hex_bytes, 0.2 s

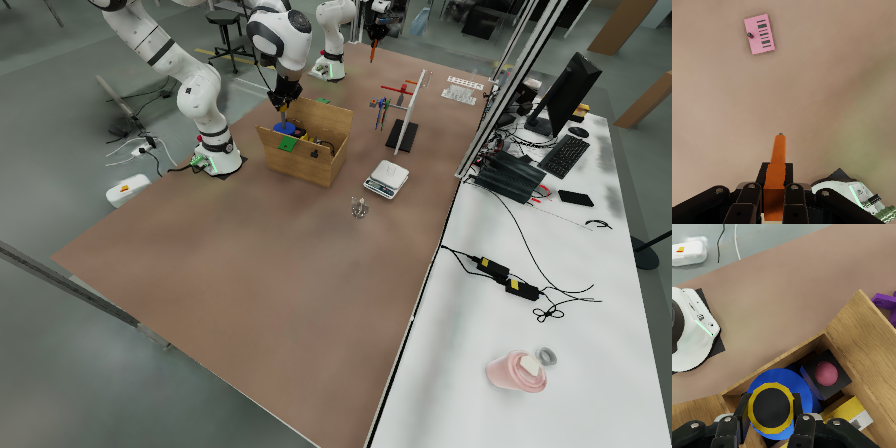R -172 587 996, -26 91 33, 78 0 62, 39. L 251 590 1675, -7 99 12, -94 -2 -34, 15. Camera 868, 5 81 59, 100 -7 0

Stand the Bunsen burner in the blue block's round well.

78480C8E07FD802809FFE800800800800800800FFF
